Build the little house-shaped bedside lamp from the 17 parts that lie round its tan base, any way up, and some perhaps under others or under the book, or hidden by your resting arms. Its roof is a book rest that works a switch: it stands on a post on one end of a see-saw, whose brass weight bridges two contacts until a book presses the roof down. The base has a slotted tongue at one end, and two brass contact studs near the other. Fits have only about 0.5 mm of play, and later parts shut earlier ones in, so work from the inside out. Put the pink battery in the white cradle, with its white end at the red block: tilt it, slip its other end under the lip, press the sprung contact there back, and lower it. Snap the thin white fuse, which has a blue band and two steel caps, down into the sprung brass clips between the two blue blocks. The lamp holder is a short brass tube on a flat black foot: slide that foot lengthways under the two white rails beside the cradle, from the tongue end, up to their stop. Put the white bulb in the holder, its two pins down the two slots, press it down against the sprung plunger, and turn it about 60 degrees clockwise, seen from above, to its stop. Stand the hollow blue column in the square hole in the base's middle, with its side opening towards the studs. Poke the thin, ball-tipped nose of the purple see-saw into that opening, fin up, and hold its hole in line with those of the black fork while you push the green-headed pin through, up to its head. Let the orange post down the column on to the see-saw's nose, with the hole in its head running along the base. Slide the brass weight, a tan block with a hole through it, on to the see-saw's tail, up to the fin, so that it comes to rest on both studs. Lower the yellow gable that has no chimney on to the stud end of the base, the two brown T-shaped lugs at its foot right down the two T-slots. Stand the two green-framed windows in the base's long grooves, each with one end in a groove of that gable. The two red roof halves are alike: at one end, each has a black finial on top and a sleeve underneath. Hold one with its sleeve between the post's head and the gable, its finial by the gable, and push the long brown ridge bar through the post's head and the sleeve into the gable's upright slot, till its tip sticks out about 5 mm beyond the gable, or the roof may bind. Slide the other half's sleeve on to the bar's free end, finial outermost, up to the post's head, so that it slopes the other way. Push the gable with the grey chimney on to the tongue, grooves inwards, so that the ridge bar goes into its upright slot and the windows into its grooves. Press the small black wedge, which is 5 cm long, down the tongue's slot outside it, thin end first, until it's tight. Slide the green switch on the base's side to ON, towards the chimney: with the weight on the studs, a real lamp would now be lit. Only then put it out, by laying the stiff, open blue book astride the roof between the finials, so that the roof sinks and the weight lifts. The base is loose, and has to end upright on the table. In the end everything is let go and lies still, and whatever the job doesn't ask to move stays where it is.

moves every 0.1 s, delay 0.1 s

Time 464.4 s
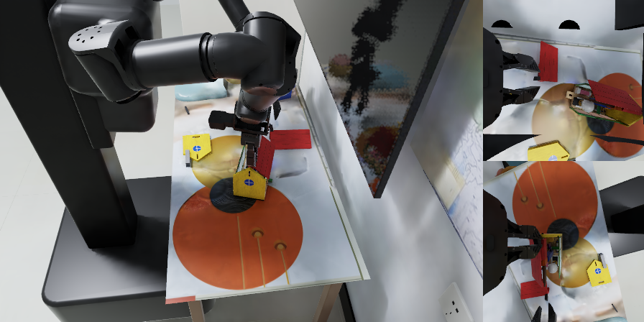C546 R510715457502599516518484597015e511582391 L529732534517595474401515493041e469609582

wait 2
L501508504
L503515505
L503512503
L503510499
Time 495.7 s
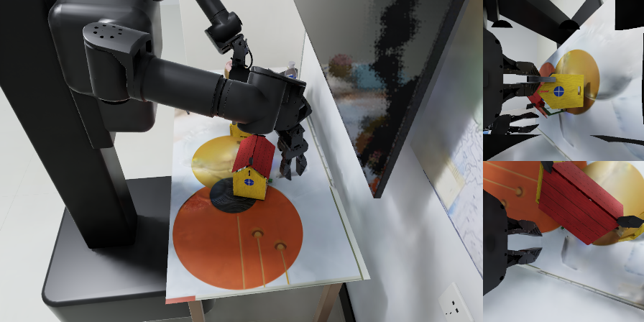C546 R546732460513599508589485543033e511611395 L497710511486561422599505486016e449611592

R498501500 L526497507483502501490
L516501506491501501490
L513504505492501500490
L515499502488502500490
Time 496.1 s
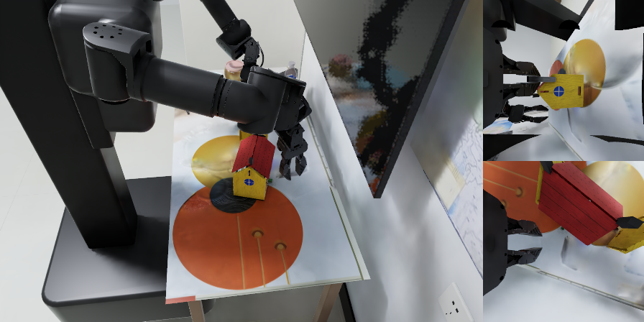C546 R546732460513599508589485543033e511611395 L504709512483547413598504483016e457617587

L515502503490501500490
L509508503493501501490
L505510501495501500490
L504510500496501500490
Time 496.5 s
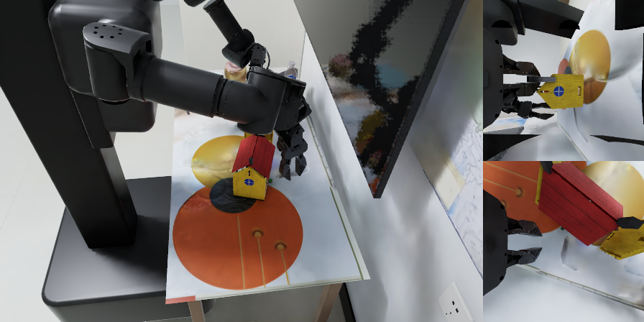C546 R546733460513599508589485543033e511611395 L509709513481534408598502480016e462626581

L504508501496500500490
Re499505497 L504507500496500500490
Re498505497 L504507500496500500490
L504507500496501500490
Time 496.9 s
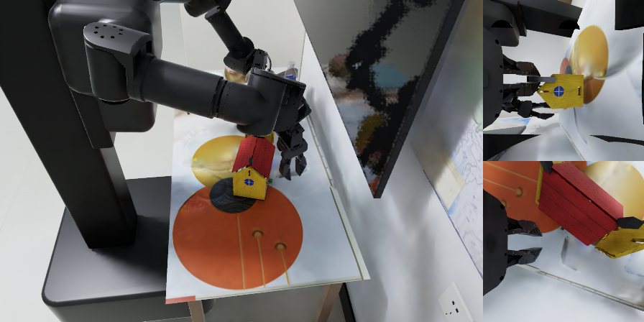C546 R546733460513599508589485543033e511612395 L510712513480529406598501479016e464633576

L503505500
L502503500
hold
hold
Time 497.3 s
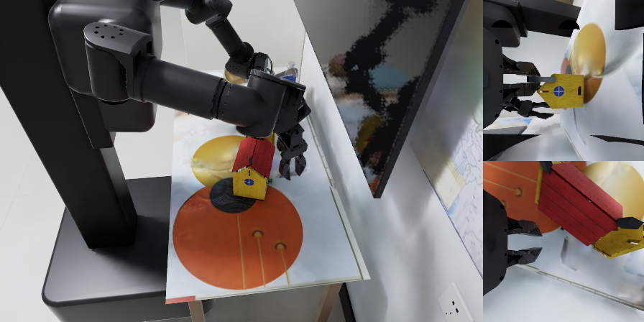C546 R546733460513599508589485543033e511612395 L510714513479526406598501478016e465638572

L501499499
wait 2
R500488500
R500475500
R503467502
R503466501
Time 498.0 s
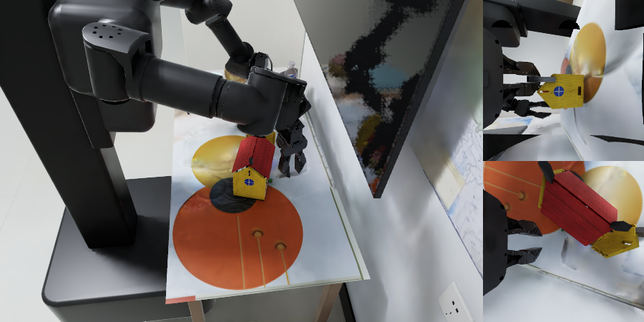C546 R545727459512599508589486543033e511609393 L511714513479526406598501479016e465638572

R503479501
R503492501
hold
hold
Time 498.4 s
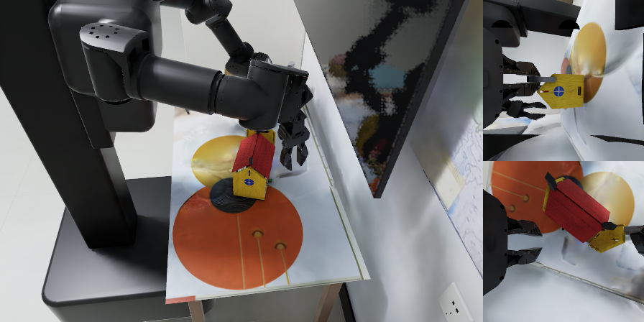C546 R546720460513599508589485543033e512605391 L511714513479526406598500479016e465638572

R501500499e500500500
R503501497499499499500e500501500
R506503495497497497500e500503500
R509505492496496496500e499506500
R510507490495495496500e499507499
R512507487494494495500e498508499
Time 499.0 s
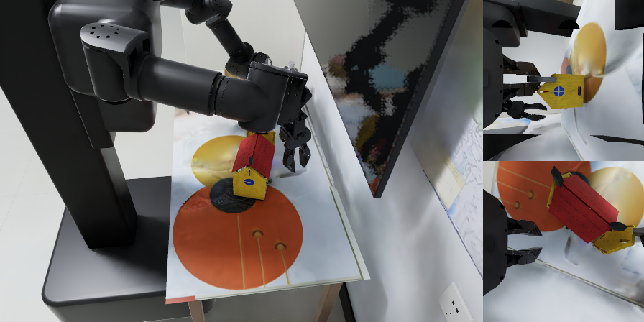C546 R549721457517598505586483548033e511606391 L511714513479526406598500479016e465638572

R514507485493493494500e498510498
R516507484492493494500e497511497
R517507483492492493500e497512498
R517506483491492492500e497512497
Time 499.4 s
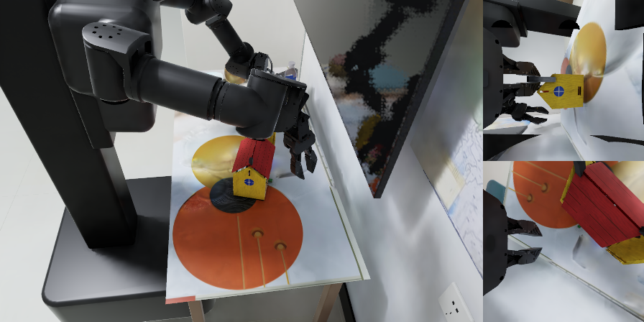C546 R557723451528596496577480560033e510611390 L511714513479526406598500479016e465638572

R517505482490492492500e496513498
R517503483490492491500e496513498
R517501484490493491500e496513497
R515500485490493491500e495514497
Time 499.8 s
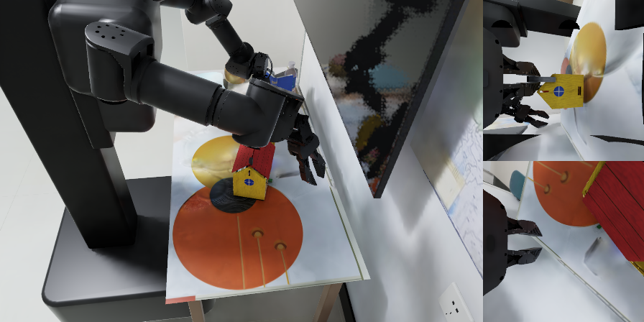C546 R564723445541591488568479571033e509615389 L511714513479526406598500479016e465638572

R515498486490493490500e495513497
R513496487491493490500e495512497
R511496489491494491500e495512497
R509495490491495491500e495512498
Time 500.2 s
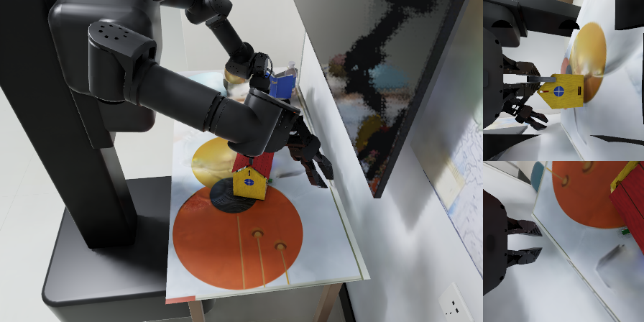C546 R571721440556581481556480580033e507620388 L511714513479526406598500479016e465638572

R507494493493495491500e495511498
R506494495494495492500e496510498
R504495495494496493500e496509498
R503496496495497494500e496508500
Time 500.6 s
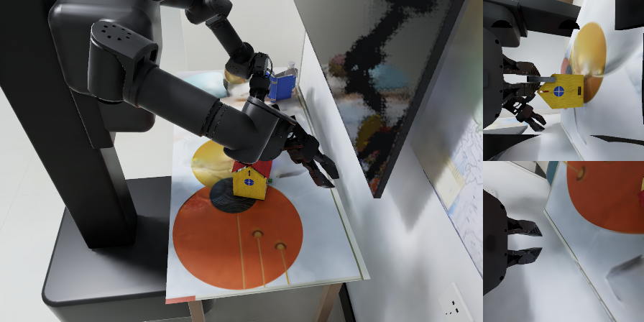C546 R575717438568569477547482587033e505624387 L511714513479526406598500479016e465638572

R501497497496498495500e497506500
R501497497497499496500e498505500
Re499503500
Re499501500
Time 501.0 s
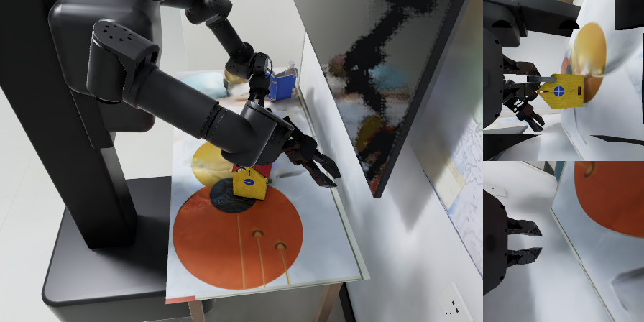C546 R576715437572565476544483588033e505626387 L511714513479526406598500479016e465638572

hold
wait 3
R500498511500497499500e500501502
R497490540503491498500e501503508
R491479577507484496500e501506515
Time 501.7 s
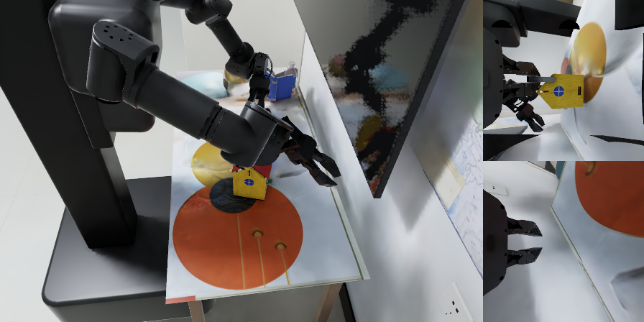C546 R576714441574564479541482590033e504627388 L511714513479526406598500479016e465638572

R482464609511477493500e500509522
R471450628513473491500e499511528
R461434634514472489500e498512532
R453418630516473486500e496513534
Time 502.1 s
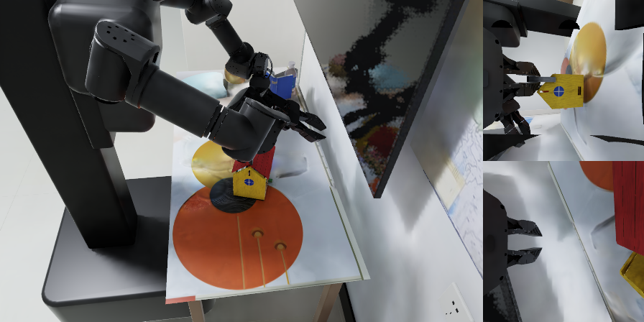C546 R565693492583552520501464593033e504631398 L511714513479526406598500479016e465638572

R449408617517476484500e494513534
R448404597516479484500e493511532
R452407575515484485500e493509528
R460417553513489487500e493508524
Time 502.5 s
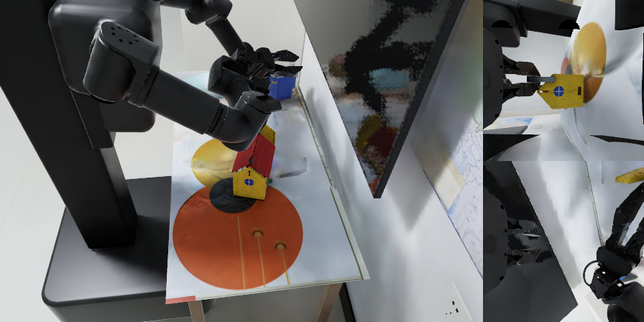C546 R547659529582527551466450580033e502635410 L511714513479526406598500479016e465638572

R470437535510492490500e494506518
R483462519506496494500e496503510
R493486507502498498500e498502504
R497497502
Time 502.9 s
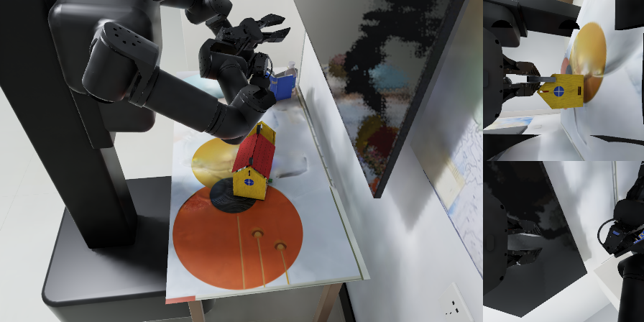C546 R537637542579510561452446570033e500637416 L511714513479526406598500479016e465638572

hold
hold
hold
R501507498500501500500e498504500
R505525490499505500500e492512498
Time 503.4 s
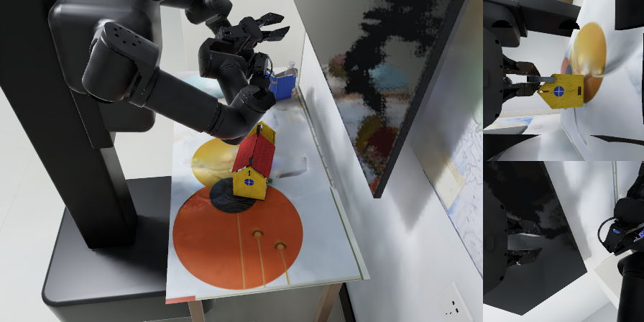C546 R537636542578509561452446569033e499638416 L511714513479526406598500479016e465638572

R508550478497509500500e483523495
R503573468495511499500e474533492
R492589460493512498500e466538490
R474597456492510497500e458540489
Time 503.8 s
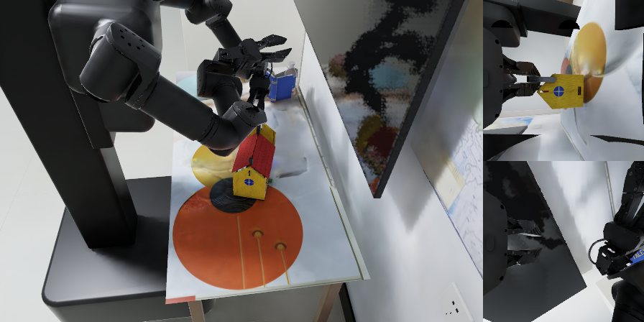C546 R539656532586508550460450577033e492647414 L511714513479526406598500479016e465638572

R454597456491507497500e452540487
R437591457491503497500e448536486
R424580462493499497500e447530486
R419566467494496498500e449524487
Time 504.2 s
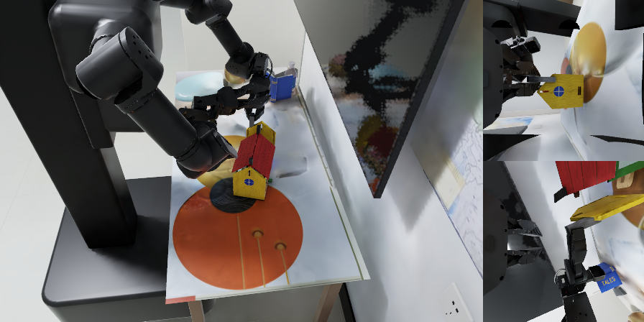C546 R517694513591506542463462585033e472662408 L511714513479526406598500479016e465638572

R421551474495494499500e456517489
R435536480497495500500e466511492
R459521488499496500500e478506496
R483508495e491502498
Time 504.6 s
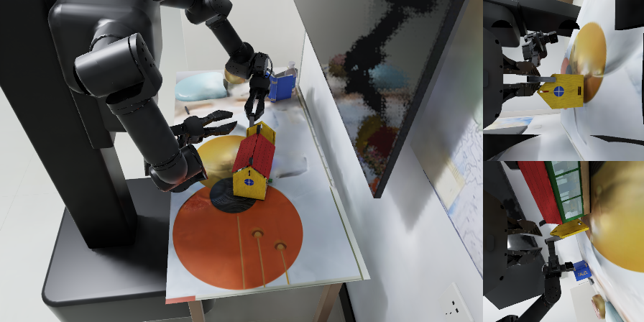C546 R491709504587506548457466584033e458668404 L511714513479526406598500479016e465638572

R497502499
hold
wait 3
L501501498
L501503496
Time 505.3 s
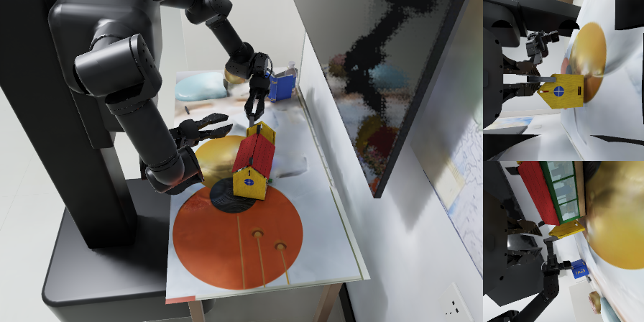C546 R491710504587506548456466583033e456668404 L511714513479526406598500478016e465638572

L501505496499500501490
L500505497
L499504497
L499503498
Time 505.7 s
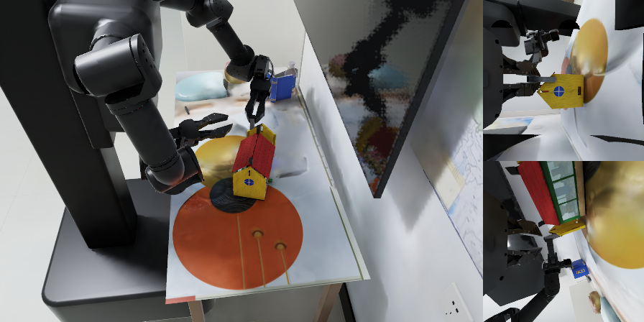C546 R490710504587506548456466583033e456668404 L511715511479525406598501478016e466640570

L499503497
L498503497
L498502499
L498502500
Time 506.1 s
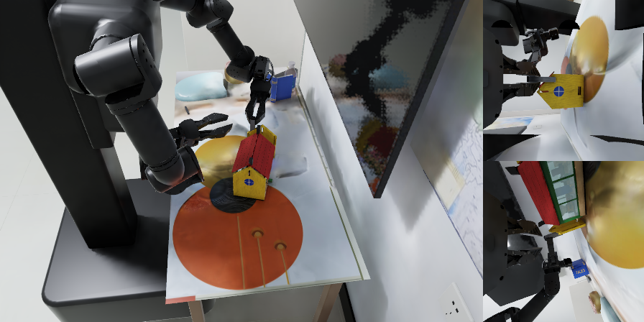C546 R490710504587506548456466583033e456668404 L511715510479525405598501478016e466640570

L498501500
hold
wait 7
L500502500
L499503500
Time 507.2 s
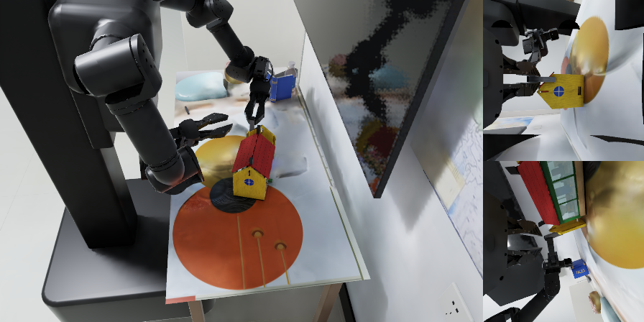C546 R490710504587506548456466583033e456668404 L511716510479525405598501478016e466640570

L499502499
hold
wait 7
L499500499
L498500497
